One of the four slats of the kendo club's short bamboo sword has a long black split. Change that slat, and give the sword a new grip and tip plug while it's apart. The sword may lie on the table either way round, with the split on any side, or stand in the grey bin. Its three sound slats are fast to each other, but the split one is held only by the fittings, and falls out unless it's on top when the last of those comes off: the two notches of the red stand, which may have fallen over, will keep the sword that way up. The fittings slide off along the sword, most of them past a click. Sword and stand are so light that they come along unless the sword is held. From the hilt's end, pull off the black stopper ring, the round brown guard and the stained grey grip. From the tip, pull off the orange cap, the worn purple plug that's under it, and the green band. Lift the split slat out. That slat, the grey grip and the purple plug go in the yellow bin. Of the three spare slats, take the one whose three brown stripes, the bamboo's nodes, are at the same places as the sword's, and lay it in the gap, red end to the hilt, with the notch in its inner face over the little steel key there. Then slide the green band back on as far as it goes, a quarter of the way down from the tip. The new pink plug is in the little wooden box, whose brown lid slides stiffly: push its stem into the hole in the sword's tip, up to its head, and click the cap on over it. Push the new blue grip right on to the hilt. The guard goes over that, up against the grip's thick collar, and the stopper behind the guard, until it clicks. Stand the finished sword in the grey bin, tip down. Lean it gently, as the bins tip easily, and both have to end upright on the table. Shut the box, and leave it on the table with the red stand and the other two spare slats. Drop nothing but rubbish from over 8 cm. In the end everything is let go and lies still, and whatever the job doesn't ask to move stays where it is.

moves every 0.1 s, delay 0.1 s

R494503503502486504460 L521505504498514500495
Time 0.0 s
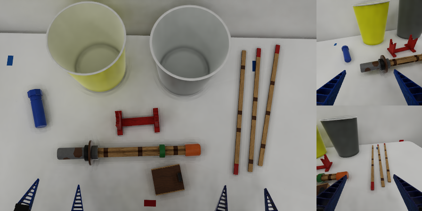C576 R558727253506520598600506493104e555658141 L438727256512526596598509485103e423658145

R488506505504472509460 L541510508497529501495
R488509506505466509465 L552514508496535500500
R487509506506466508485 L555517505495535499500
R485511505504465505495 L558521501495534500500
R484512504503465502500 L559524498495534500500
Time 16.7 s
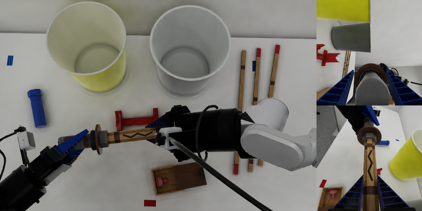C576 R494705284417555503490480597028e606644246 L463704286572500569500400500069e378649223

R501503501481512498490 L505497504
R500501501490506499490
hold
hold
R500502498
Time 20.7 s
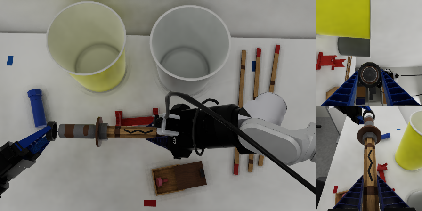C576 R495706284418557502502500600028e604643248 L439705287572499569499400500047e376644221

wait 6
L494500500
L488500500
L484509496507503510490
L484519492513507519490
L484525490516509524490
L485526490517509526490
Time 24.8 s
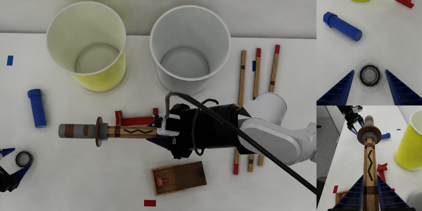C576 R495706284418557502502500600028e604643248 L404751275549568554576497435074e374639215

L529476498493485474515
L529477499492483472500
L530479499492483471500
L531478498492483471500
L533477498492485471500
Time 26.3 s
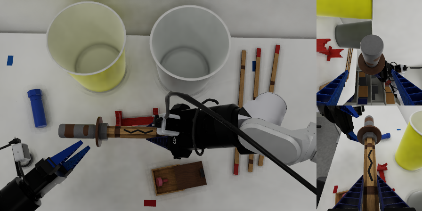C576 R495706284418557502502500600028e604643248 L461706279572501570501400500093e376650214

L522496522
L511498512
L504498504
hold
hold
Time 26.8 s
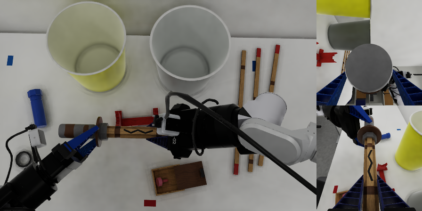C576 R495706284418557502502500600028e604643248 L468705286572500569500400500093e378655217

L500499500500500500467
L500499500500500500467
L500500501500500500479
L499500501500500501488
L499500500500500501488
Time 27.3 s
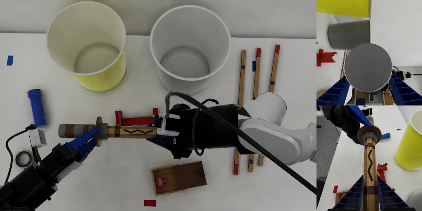C576 R495706284418557502502500600028e604643248 L468705286572500569500400500073e378655217

L500499500500500500488
L495500500
L490500500
L477501500
L467501500
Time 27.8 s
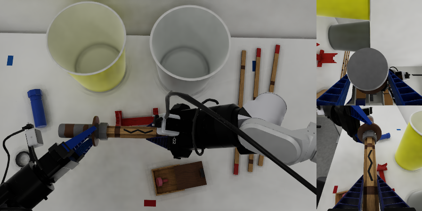C576 R495706284418557502502500600028e604643248 L465704286572499569499400500073e377653217

L476502500
L478502500
L475501499
L472502500
L485502500
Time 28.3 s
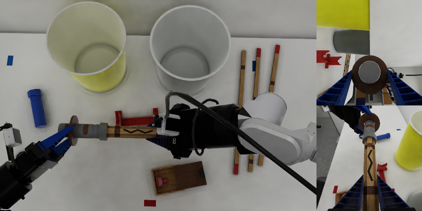C576 R495706284418557502502500600028e604643248 L452704287572499569499400500073e376648217

L488501500
L487500499
L486501500
L489502500
L491502499
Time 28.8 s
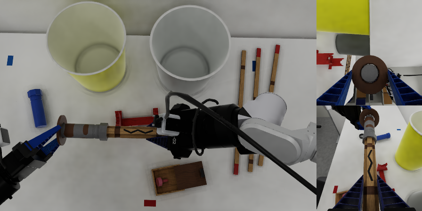C576 R495706284418557502502500600028e604643248 L445704287572500569499400500073e375646217

L492501499
L493501499
L493501499
L493501499
L494502500
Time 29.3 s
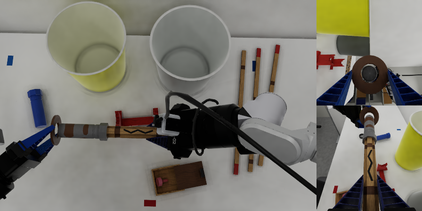C576 R495706284418557502502500600028e604643248 L442704287572499569499400500073e375645217

L496502500
L498501499
hold
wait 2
L494501499
L488501500
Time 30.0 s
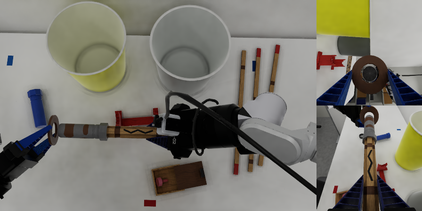C576 R495706284418557502502500600028e604643248 L440704287572500569500400500073e375644216

L479512496504500512490
L475523492508500523490
L471531490510500529490
L471534489511501531490
L471534489511502532490
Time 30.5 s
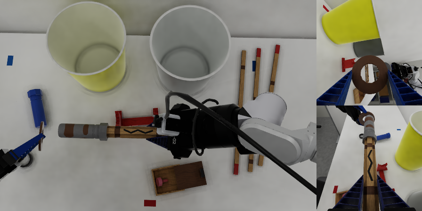C576 R495706284418557502502500600028e604643248 L429714284570514570532406486073e374641215

L472532489511503532490
L473530490510506532490
L474529490509508532490
L476526491507511531490
L478525490505513531490
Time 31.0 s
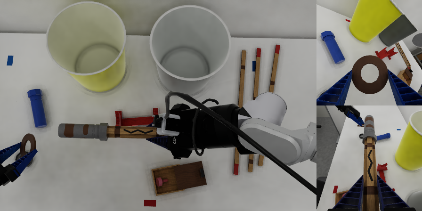C576 R495706284418557502502500600028e604643248 L416730279563539567574443464073e374638213

L479522493504515530490
L482520493503517529490
L482522494503517529490
L483524494503516529490
L491531497502510518490
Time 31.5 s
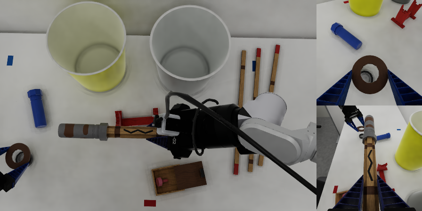C576 R495706284418557502502500600028e604643248 L405743274551566555578491438073e374633214

L498537499500503506490
L500531500
L498520501e502521496
L498509501e501511495
L498503500
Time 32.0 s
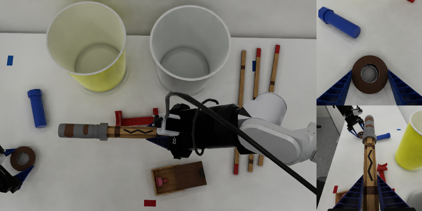C576 R495706284418557502502500600028e604643248 L404756274547571552574500433073e374642214

hold
hold
hold
L500500501500500500522
L500500500500500500522
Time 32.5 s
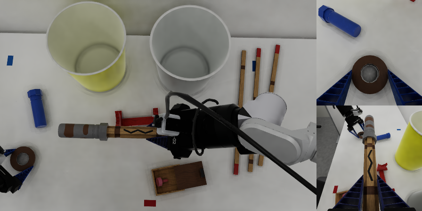C576 R495706284418557502502500600028e604643248 L403756274547571552575500433076e374643213

L500500500500500500516
hold
hold
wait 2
L500485500
L500471500
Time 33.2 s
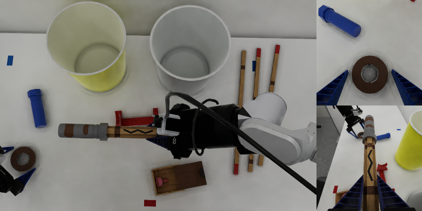C576 R495706284418557502502500600028e604643248 L403755274547571552575500433094e374642213

L509468501499494489462
L519472500497488477462
L521477499496485472474
L518479500495483471493
L521481499495483469500
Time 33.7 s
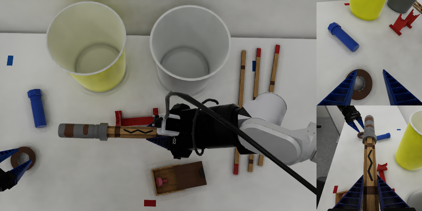C576 R495706284418557502502500600028e604643248 L410740275558556559581472448056e374636212

L521481499495483470500
L521480499495483470500
L522479500495483469500
L527475500494486468500
L532471499493489467500
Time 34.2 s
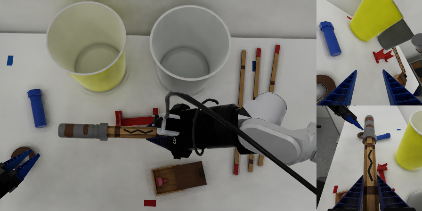C576 R495706284418557502502500600028e604643248 L421729276561529574563426477056e374643209

L539464500491495467500
L544459500489501466500
L547455504490506469500
L549456506491507471500e501502505
L545471517495505482500e502511504
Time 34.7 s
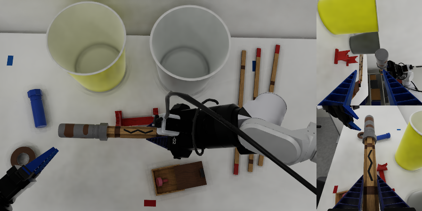C576 R495706284418557502502500600028e604643248 L442710276569506572512401497056e374645210

L540486527499502492500
L530494527500501497500
L524496522
L512498512
L505497503
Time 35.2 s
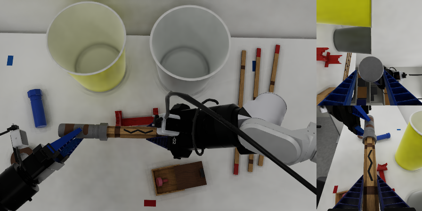C576 R495706284418557502502500600028e604643248 L458705286572501569500400500056e376651213

hold
hold
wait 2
L500500500500500500465
L500500500500500500465
L500500500500500500478
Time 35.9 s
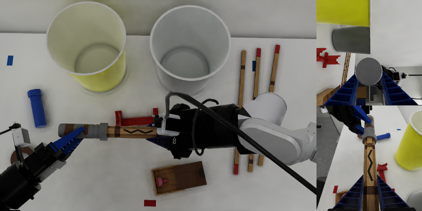C576 R495706284418557502502500600028e604643248 L459704287572500569500400500039e376651213

L500500500500500500488
L500500500500500500488
L500500500500500500488
L494500500
L488500500
L475501501
L466501500
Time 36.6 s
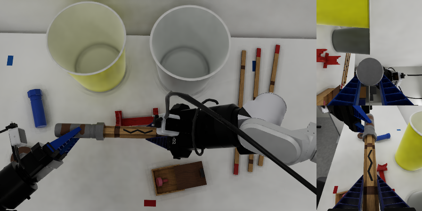C576 R495706284418557502502500600028e604643248 L455704287572500569499400500034e376650213

L471501500
L471501500
L469501500
L470502501
L483502500
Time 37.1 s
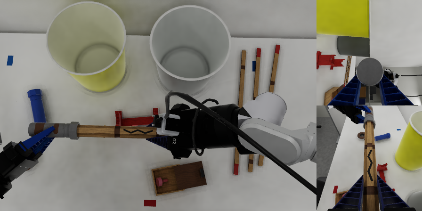C576 R495706284418557502502500600028e604643248 L440704287572500569499400500034e375645213

L486501500
L485501500
L485501500
L488501500
L490500500
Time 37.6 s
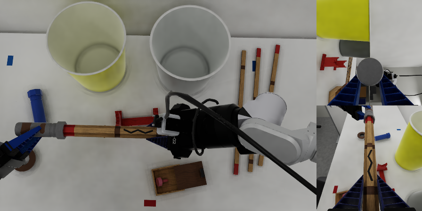C576 R495706284418557502502500600028e604643248 L432704287572500569500400500034e375645213

L492500500
L494500499
L494501499
L493501500
L493501500
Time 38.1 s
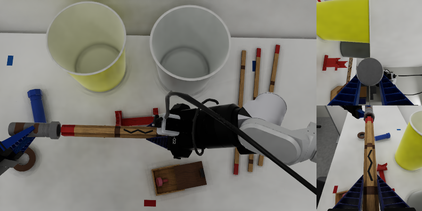C576 R495706284418557502502500600028e604643248 L429704287572500569500400500034e375644214

L497500500
hold
hold
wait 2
L494484500
L488468500
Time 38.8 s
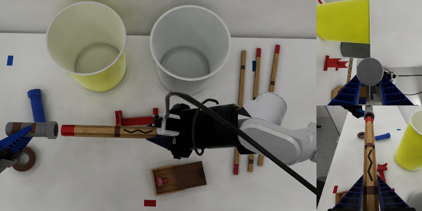C576 R495706284418557502502500600028e604643248 L427703287572500569500400500034e375643214

L494465519505502508490
L505470536510504515490
L514472551515505521490
L518477555517505524490
L521480555520505525490
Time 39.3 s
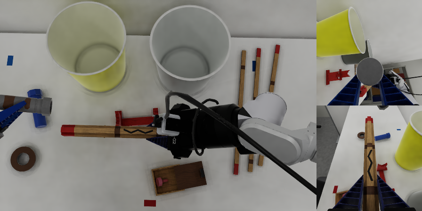C576 R495706284418557502502500600028e604643248 L428690303575508566523404485034e374632218

L521483554522504526490
L521486553523503525490
L522486552523503525490
L524492550522503523490
L525496550522503521490
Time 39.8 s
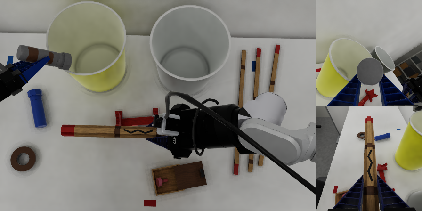C576 R495706284418557502502500600028e604643248 L440684329574517566559437450034e377636228

L523511536514501513490
L519523523507500506490
L510519510
L502505504
L498499502
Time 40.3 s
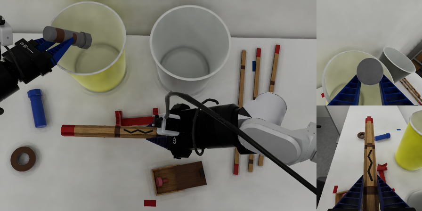C576 R495706284418557502502500600028e604643248 L449690341572516567566458438034e383647238

hold
hold
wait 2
L500500500500500500522
L500500500500500500522
L500500500500500500516
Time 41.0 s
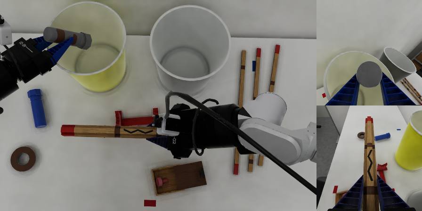C576 R495706284418557502502500600028e604643248 L449690342572516567567458439046e383646238

hold
hold
hold
hold
L489492493
L479483486
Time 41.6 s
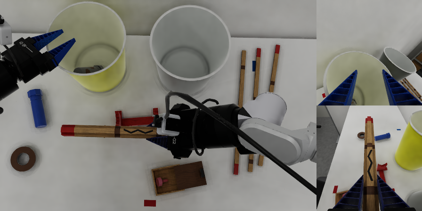C576 R495706284418557502502500600028e604643248 L448689341572516567567458438055e382646237

L499488474506511505500
L527496464511522509500
L541504458512527511500
L544505456511528511500
L543507452505526510500
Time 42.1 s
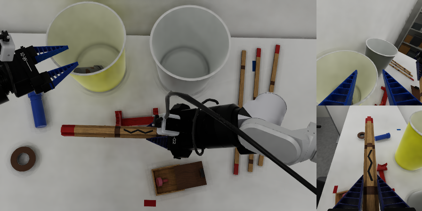C576 R495706284418557502502500600028e604643248 L456686325588518545548477415055e381641236

L541507449501524509500
L536511445499523512500
L531513443500522514500
L524517444505521520500
L518521446509520525500
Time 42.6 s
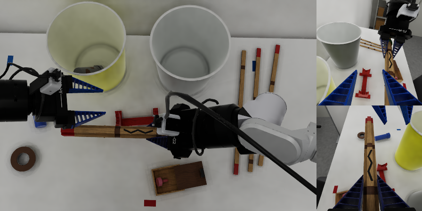C576 R495706284418557502502500600028e604643248 L473693297592539507513488402055e382635240

L526523463507514517500
L536525479504508508500
L533523489501503503500
L527517495
L514509498
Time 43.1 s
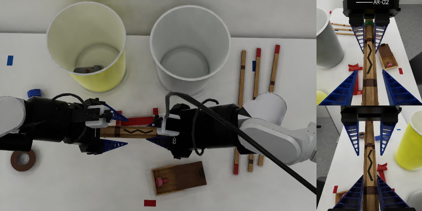C576 R495706284418557502502500600028e604643248 L486705284581558497497499400055e386631246

L505503498
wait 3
L500499501
L500499502
L500499501501500500460
L501499501501500500460
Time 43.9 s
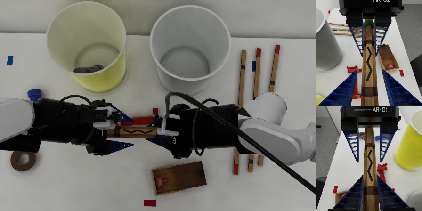C576 R495706284418557502502500600028e604643248 L488706284581558497497498400049e387633248

L501499500500500500470
L500500500500500500485
L500500500500500499485
L501500500500500499485
hold
